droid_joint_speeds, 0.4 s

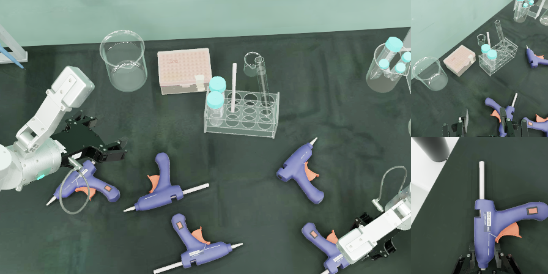R joints 72 62 -99 -95 8 -4 64, 337 -226 22, -15 29 -94, 84 54 3, 30. L joints -76 77 79 -110 -71 35 -18, 483 231 246, 56 -52 -64, -68 -73 0, 51. Camera 68 78 1071, 44 -1 -90, -2 -100 0

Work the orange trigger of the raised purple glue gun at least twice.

[0.11, -0.02, -0.16, 0.02, 0.06, -0.01, -0.07, 0.36, 0.00, 0.00, 0.00, 0.00, 0.00, 0.00, 0.00, 0.29]
